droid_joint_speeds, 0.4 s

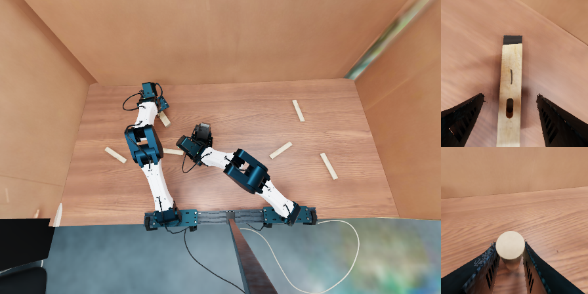R joints 56 138 92 -6 59 47, 423 105 66, 88 -24 -40, -26 -97 0, 29. L joints 10 145 116 -32 -11 -20, 583 385 36, 44 28 -85, 54 -84 1, 76. Camera 28 25 917, 33 1 -94, -3 -100 -2

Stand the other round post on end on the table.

[0.00, 0.00, 0.00, 0.00, 0.00, 0.00, 1.00, 0.00, -0.01, -0.02, 0.02, 0.00, 0.00, 0.12]
